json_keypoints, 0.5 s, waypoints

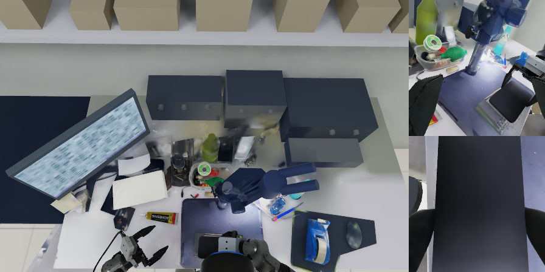R 118 -21 56, 2 62 -79, 100 -6 -2, 77. L 142 196 195, 59 -80 -7, -75 -58 32, 82. Camera 59 59 1129, 43 -1 -90, 0 -100 1
{"right": {"points": [115.3, -95.6, 150.5, 69.4, -18.6, 57.1, 166.4, -24.3, 55.3]}, "left": {"points": [71.1, 292.5, 203.8, 103.9, 166.6, 211.5, 179.9, 225.3, 178.6]}}

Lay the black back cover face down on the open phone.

{"right": {"points": [114.4, -95.3, 150.8, 77.2, -19.4, 56.7, 156.8, -23.7, 55.5]}, "left": {"points": [72.2, 297.0, 205.8, 106.4, 171.3, 211.4, 181.9, 231.6, 179.3]}}
